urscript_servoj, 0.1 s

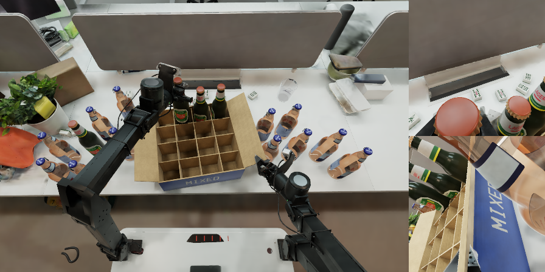R joints 7 57 13 29 -22 52, 305 -196 153, 84 49 -24, 9 -56 -82, 4. L joints -22 103 95 -10 -1 0, 531 98 313, 87 -35 -34, -37 -93 0, 29. Camera -8 2 896, 48 0 -87, 0 -100 0
servoj([0.1299, 0.9876, 0.2324, 0.5038, -0.3870, 0.9069]) # right
rq_move(244) # right
servoj([-0.3873, 1.7900, 1.6552, -0.1663, -0.0197, 0.0057]) # left
rq_move(171) # left

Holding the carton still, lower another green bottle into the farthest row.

rq_move(255) # right
servoj([-0.3866, 1.7877, 1.5558, -0.0569, -0.0223, 0.0107]) # left
rq_move(255) # left
